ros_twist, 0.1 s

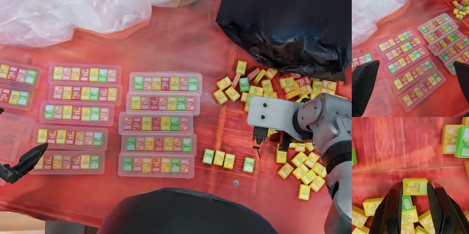R 300 -104 12, -3 26 -97, 100 5 -1, 24. L 152 276 180, 74 -32 -59, -35 -93 5, 82. Camera 103 27 799, 21 6 -98, 29 -96 0

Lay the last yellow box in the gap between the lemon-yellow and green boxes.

right_twist: {linear: {x: -0.036, y: 0.024, z: 0.054}, angular: {x: -0.01, y: 0.03, z: 0.01}}
right_gripper: {position: 0.015}
left_twist: {linear: {x: 0.000, y: 0.000, z: 0.000}, angular: {x: 0.00, y: 0.00, z: 0.00}}
left_gripper: {position: 0.082}
